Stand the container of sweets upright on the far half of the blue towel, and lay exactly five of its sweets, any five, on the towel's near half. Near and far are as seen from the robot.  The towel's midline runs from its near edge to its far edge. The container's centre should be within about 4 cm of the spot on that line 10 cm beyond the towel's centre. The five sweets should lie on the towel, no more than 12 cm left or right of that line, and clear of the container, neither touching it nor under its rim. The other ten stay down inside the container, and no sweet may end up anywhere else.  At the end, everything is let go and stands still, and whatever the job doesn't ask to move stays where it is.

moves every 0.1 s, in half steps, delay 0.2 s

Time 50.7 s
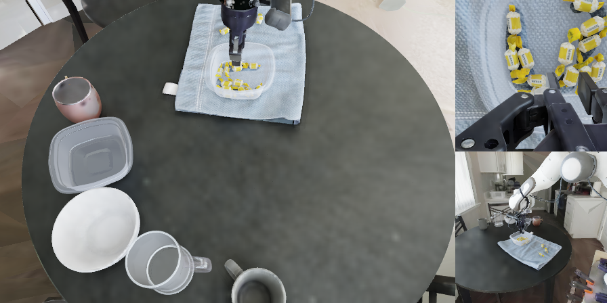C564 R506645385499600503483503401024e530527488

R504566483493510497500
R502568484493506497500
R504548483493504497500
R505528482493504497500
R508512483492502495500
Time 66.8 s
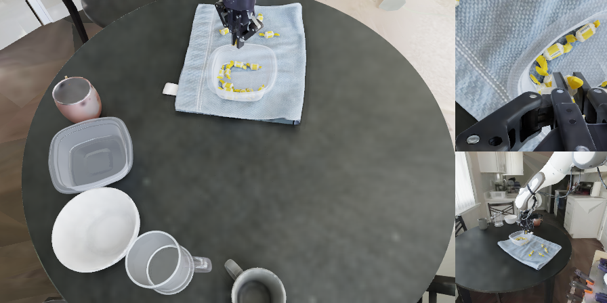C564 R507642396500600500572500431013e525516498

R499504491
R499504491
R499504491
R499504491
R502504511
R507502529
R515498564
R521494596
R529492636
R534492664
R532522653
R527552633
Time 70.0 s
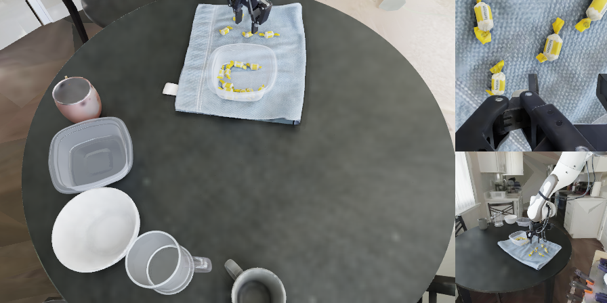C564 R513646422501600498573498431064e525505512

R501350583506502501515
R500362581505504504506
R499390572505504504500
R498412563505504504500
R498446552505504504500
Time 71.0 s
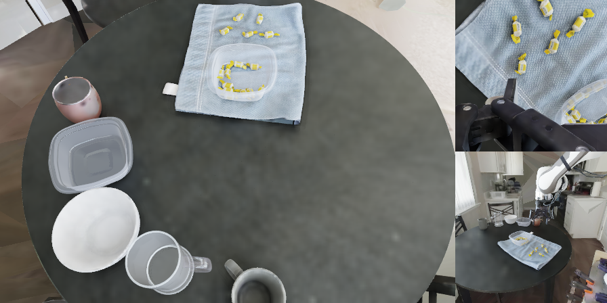C564 R514614433503600497573496432088e521493541

R495494518505504504500
R499492513
R500494507
R500496504
hold
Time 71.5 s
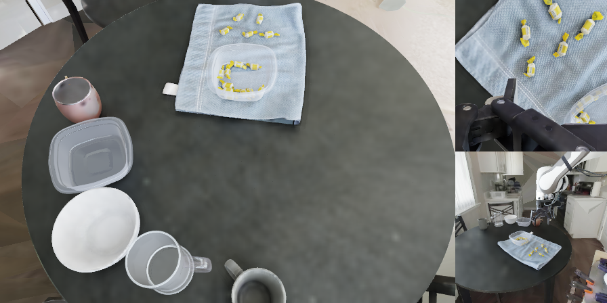C564 R513613436500600500572500430088e520493542

hold
hold
hold
hold
hold
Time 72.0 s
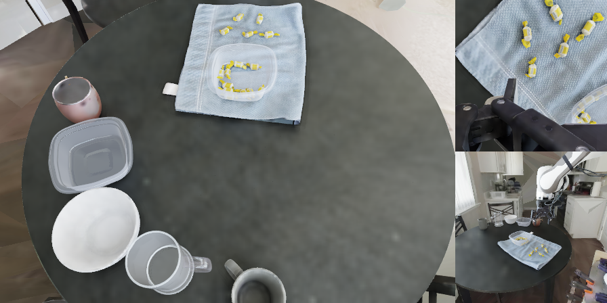C564 R513613436500600500572500430088e520493543

hold
hold
hold
hold
hold
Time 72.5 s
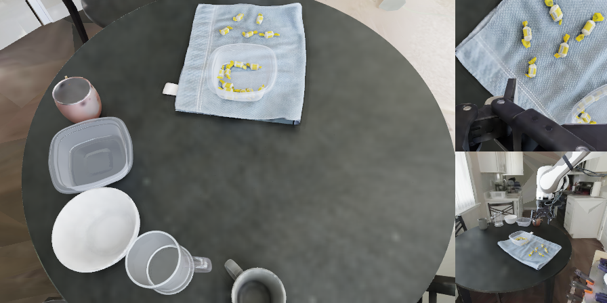C564 R513613436500600500572500430088e520493543

hold
hold
hold
hold
hold
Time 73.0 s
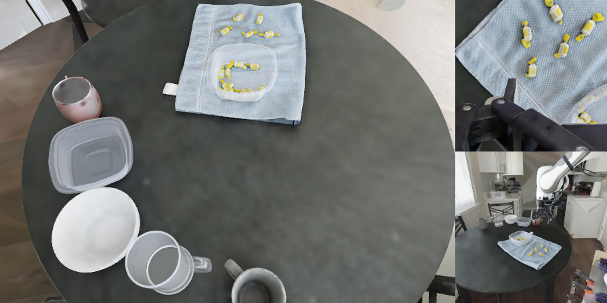C564 R513613436500600500572500430088e520493543

done
